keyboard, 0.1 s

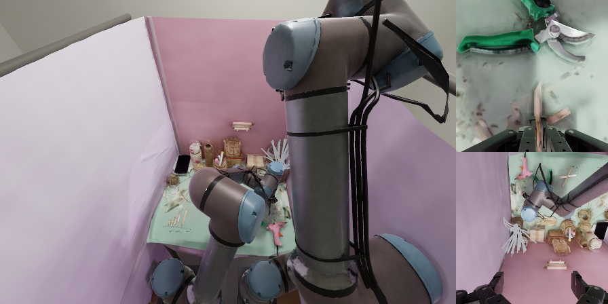R 213 267 493, 3 89 46, -100 1 5, 88. L 242 971 549, 0 100 0, -60 0 80, 9. Camera 987, 1 71 70, 100 -1 0

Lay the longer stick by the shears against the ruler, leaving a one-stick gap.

L> a1 r6 x9
